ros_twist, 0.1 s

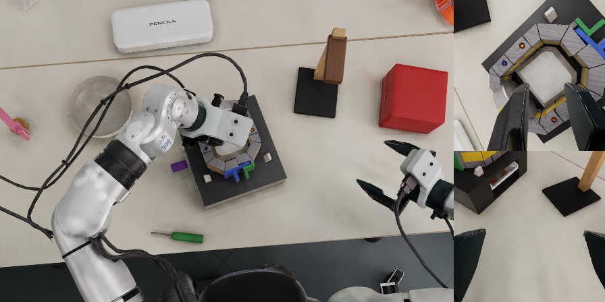R 241 -257 113, 63 63 -45, 71 -71 -1, 82. L 323 0 139, -4 -45 -89, -89 43 -18, 29. Camera 93 22 938, 24 -3 -97, -12 -99 0

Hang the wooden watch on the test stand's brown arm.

right_twist: {linear: {x: 0.000, y: 0.000, z: 0.000}, angular: {x: 0.00, y: 0.00, z: 0.00}}
right_gripper: {position: 0.083}
left_twist: {linear: {x: 0.089, y: 0.040, z: 0.014}, angular: {x: -0.65, y: 0.38, z: 1.04}}
left_gripper: {position: 0.030}
